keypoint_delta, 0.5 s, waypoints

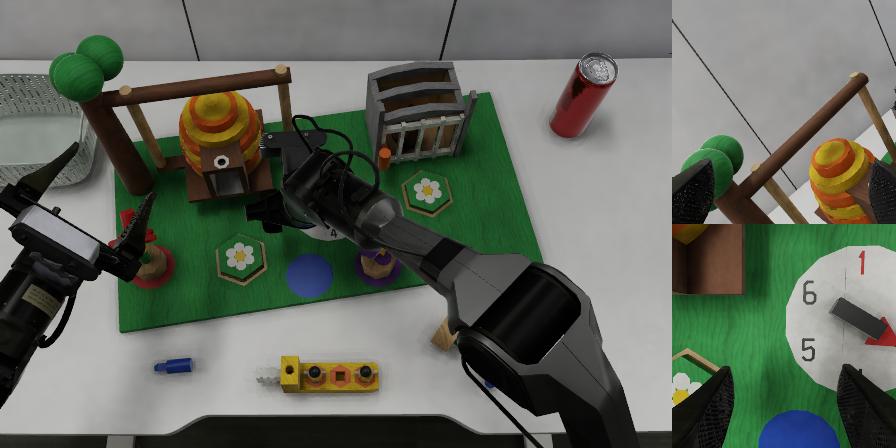R -54 813 385, -17 94 31, 97 11 20, 55. L -234 600 320, 36 11 93, 77 53 -36, 81. Camera 889, 0 91 41, 100 0 0

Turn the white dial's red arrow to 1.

R520502532542506531528506457 L500500500504502498497498502
